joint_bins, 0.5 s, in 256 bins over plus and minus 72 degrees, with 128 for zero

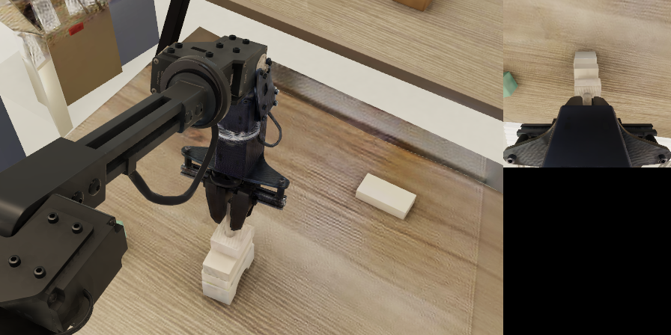R joints 9 3 18 1 79 -1, 267 43 109, -18 -5 -98, 16 -99 2, 8. Camera -4 -161 591, 52 35 -78, 55 -83 0

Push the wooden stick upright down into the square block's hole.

128 116 145 128 106 128 0
